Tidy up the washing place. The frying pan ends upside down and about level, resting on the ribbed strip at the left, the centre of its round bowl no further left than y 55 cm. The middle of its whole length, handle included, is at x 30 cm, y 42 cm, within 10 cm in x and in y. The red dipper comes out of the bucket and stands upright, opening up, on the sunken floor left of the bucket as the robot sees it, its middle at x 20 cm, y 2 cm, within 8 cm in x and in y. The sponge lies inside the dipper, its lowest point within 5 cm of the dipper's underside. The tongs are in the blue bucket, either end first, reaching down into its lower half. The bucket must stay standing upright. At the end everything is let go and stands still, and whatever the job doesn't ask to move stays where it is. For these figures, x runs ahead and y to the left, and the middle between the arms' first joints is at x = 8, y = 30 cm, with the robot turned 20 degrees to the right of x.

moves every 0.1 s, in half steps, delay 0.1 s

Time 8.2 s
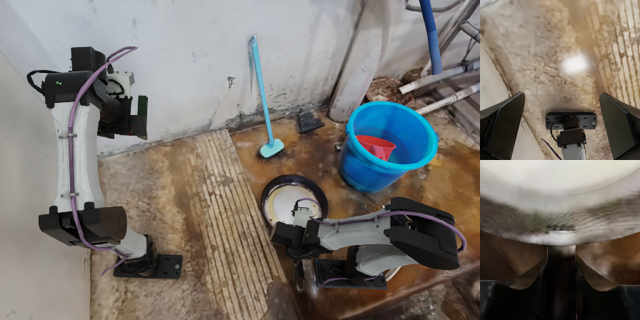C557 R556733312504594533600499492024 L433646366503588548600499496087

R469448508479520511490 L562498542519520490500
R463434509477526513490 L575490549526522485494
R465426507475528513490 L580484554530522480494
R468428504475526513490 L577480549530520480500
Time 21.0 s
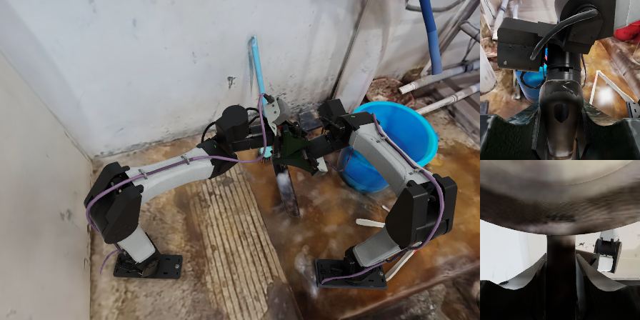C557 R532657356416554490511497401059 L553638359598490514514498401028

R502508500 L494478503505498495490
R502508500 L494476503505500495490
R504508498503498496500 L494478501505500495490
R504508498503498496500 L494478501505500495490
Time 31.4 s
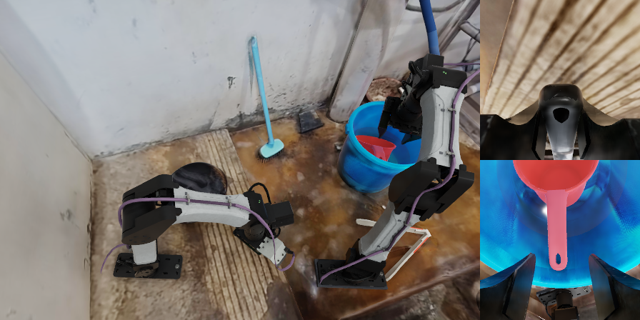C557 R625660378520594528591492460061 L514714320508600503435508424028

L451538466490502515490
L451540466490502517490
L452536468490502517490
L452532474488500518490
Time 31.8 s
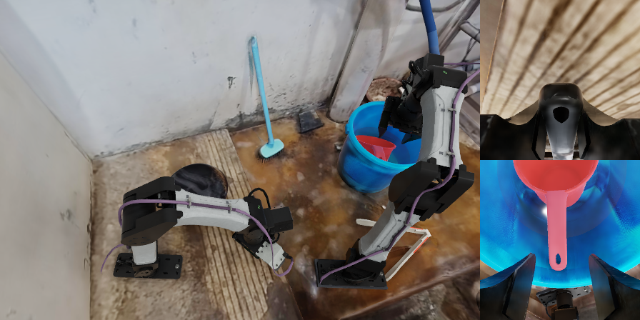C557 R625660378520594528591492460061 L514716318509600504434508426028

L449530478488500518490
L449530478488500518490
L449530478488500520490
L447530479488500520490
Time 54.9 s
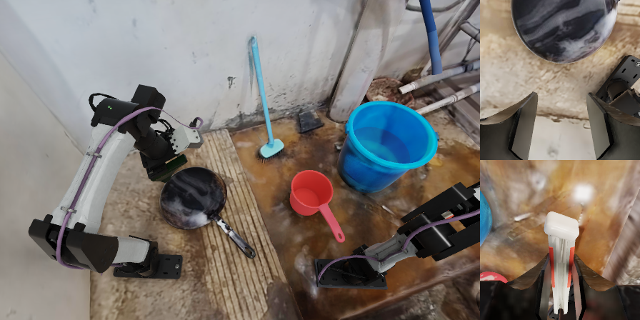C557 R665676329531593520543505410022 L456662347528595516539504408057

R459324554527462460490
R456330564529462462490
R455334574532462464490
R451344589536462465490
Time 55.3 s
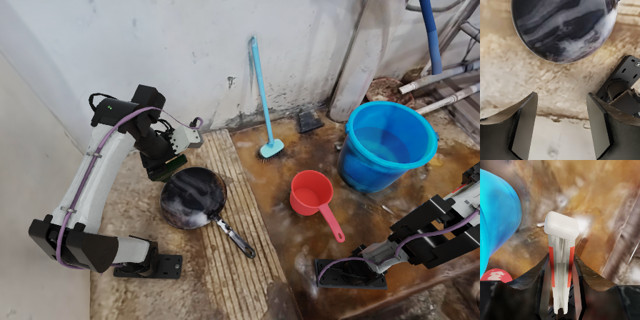C557 R662650338545581537557506418022 L456662347528595516539504408057

R448350597540462467490
R444362612543462472490
R443366624545462474490
R447372640548462478490
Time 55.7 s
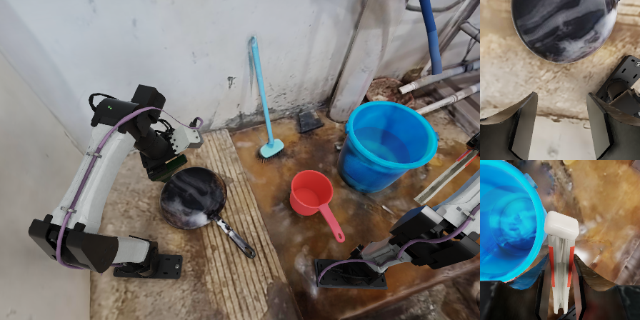C557 R654629353548565558572509431022 L456662347528595516539504408057

R453376649550462478490
R460388646549466476490
R464396640549468474490
R470424627541472475490
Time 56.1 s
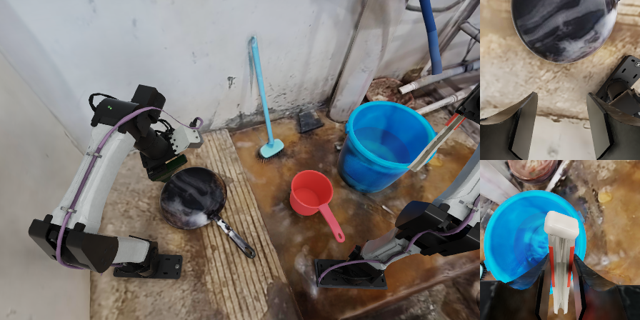C557 R647620374540553575584513447022 L456662347528595516539504408057

R477444620537476475490
R486482609527480476490
R492520598518484480490
R499548585512488480490
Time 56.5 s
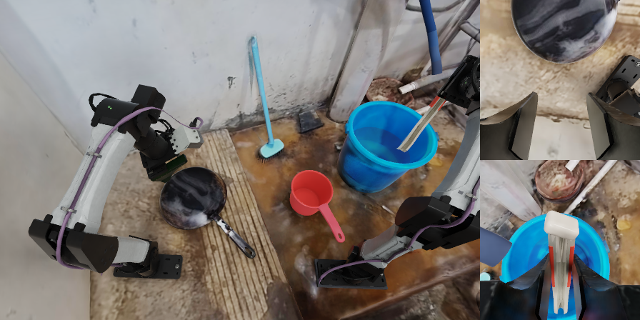C557 R643623388533547582589512457022 L456662347528595516539504408057

R502556576511492478490
R502558566513494478490
R501548558517494476490
R500538550521494475490
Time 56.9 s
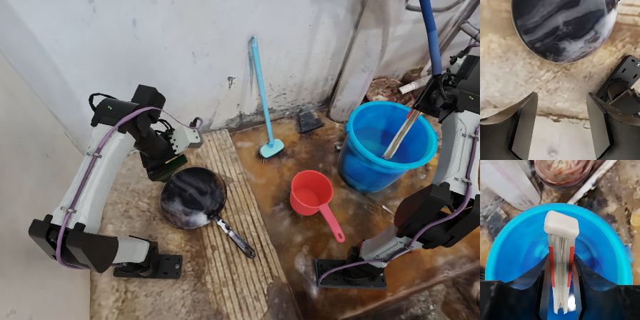C557 R642646396530555578591509459022 L456662347528595516539504408057

R500532544523494477490
R497528541525494477490
R495524539527494476490
R493526539525494477490
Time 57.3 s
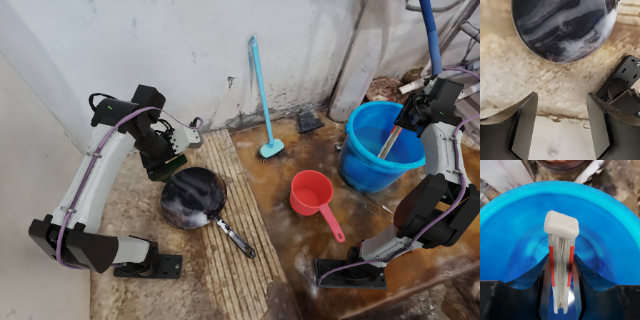C557 R641667399530558576591506460022 L456662347528595516539504408057

R493526539525494479490
R495520539523494479490
R499524538520494481490
R499520536518494484490
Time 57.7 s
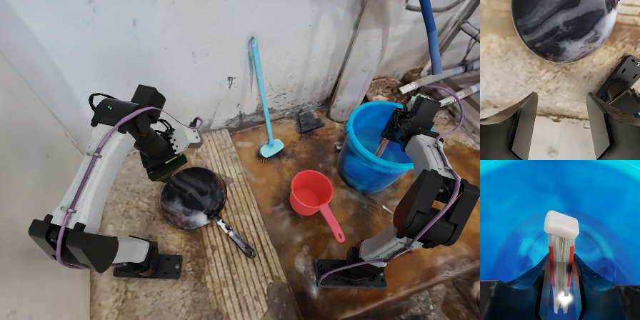C557 R639679399530557576592504461022 L456662347528595516539504408057

R498522534514494486490
R498512531512494486490
R498498529512494486490
R500482528514496486490
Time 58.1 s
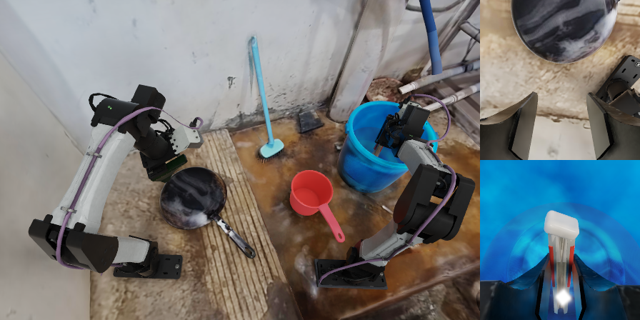C557 R638687400530558576592503461022 L456662347528595516539504408057

R499474526514496486490
R501474524515496488490
R501476522513496488490
R499476522513496488490
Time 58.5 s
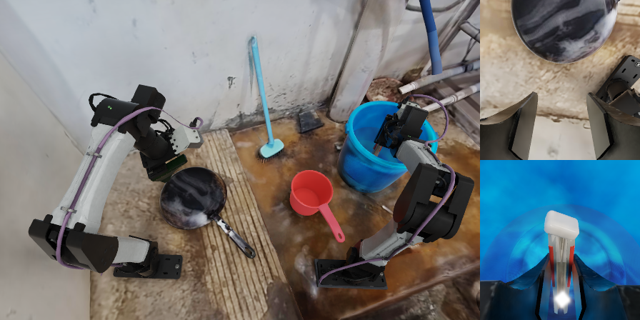C557 R638687401530557576592503461022 L456662347528595516539504408057

R499478520513496488490
R499478520513494488490
R499478520513494490490
R499476522513494490490
R499474522513494490490
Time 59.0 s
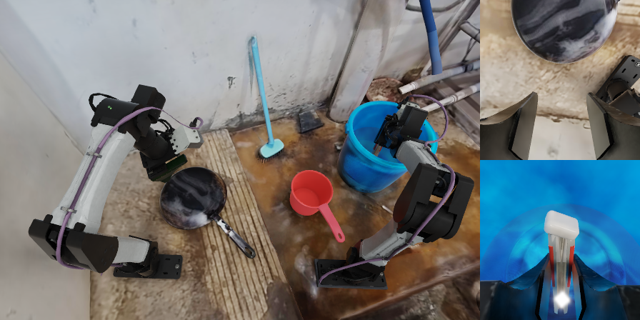C557 R638687400530557576592503461022 L456662347528595516539504408057

R499474522513494488490
R499474522513494490490
R499474522513494490490
R499474522513494490490
R499474522513494490490
R499474522513494490490
R499476520511496491490
R498482516509496493490
R497488510507498495490
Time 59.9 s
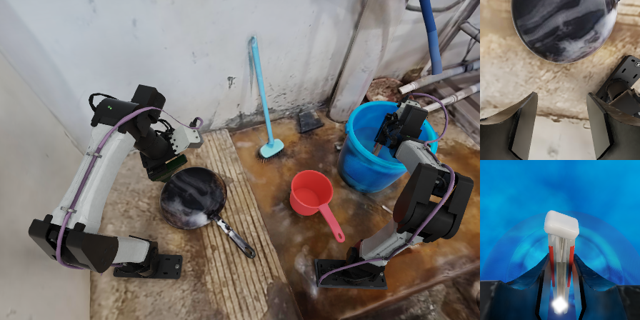C557 R638685402531554579593501463022 L456662347528595516539504408057

R501492506505500495490
R501492504
R501492504
R501492504
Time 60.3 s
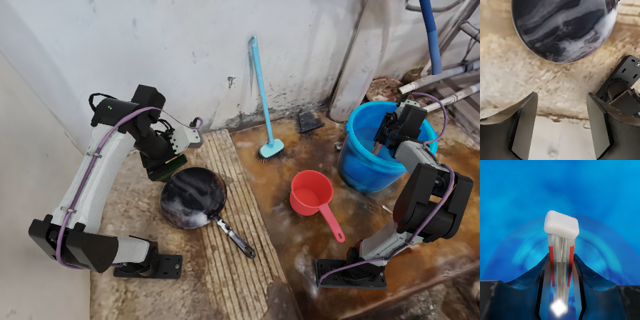C557 R638685403531553579593501463022 L456662347528595516539504408057

R501492504
R501492504
R501492504502500498540
R502492504502500498540
R502492502502500498540
R502494502502500498519
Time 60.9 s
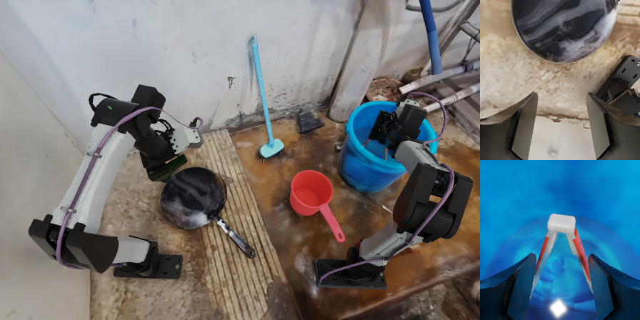C557 R638685403531552579593501464064 L456662347528595516539504408057

R502494502502500500515
R502496502502500500506
R500496500
hold
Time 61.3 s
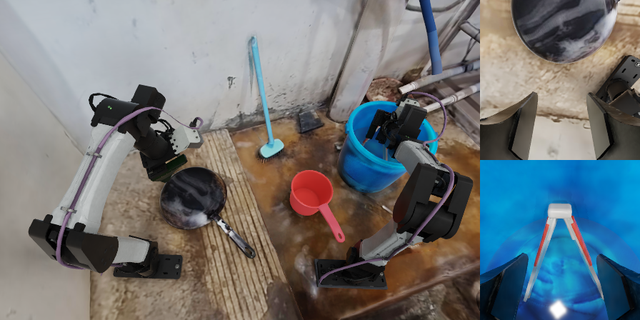C557 R638685403531552580593500464078 L456662347528595516539504408057

hold
R496496486496500501500
R491494475490500503500
R488466453488502504500
R487436431484506504500
R501388417490514501500
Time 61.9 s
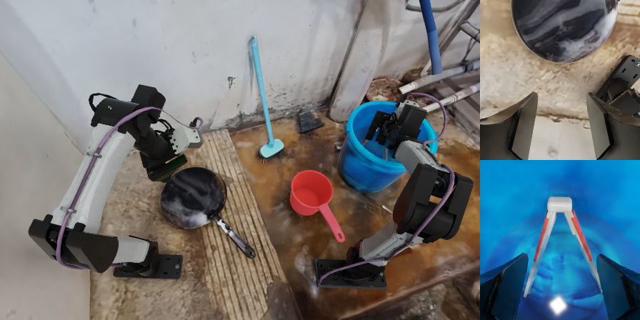C557 R637684400530556577593500464078 L456662347528595516539504408057

R519354413494520499500
R542354402496532499500
R558376388492542503500
R576418367487554510500
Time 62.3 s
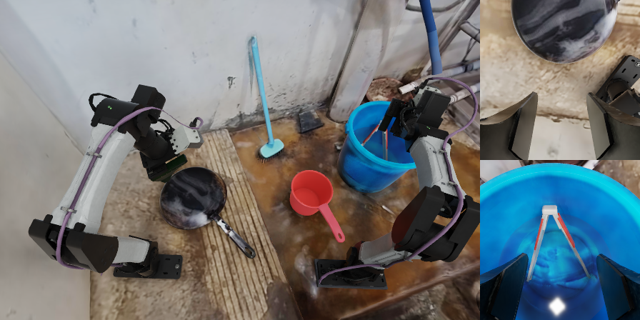C557 R641659391540551576589498455078 L456662347528595516539504408057

R584444354486562516500
R589466341486570520500
R588474335488574520500
R583476330492574519500
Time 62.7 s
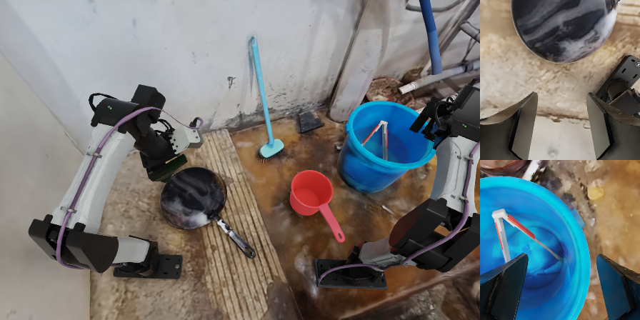C557 R658652372558557558571499429078 L456662347528595516539504408057

R577474329494574517500
R571474328496576517500
R565476328498576514500
R558482327498574514500
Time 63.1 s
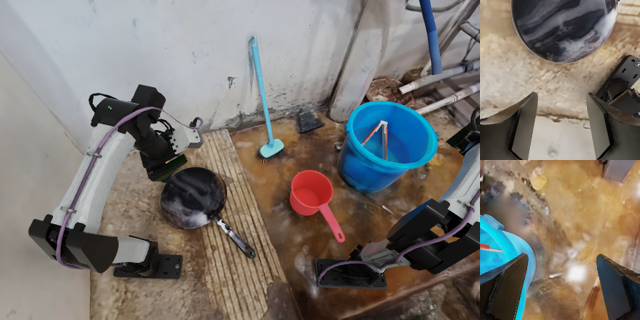C557 R674649348572561532540501408078 L456662347528595516539504408057

R554492326496574515500
R546500327496574515500
R541508329496574517500
R532514326498574516500
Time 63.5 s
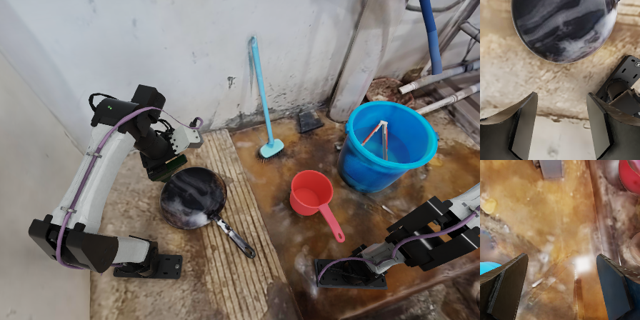C557 R685647322577563504504502400078 L456662347528595516539504408057

R526510325498574514500
R516508327499572510500
R511506331499570510500
R502506346499564510500
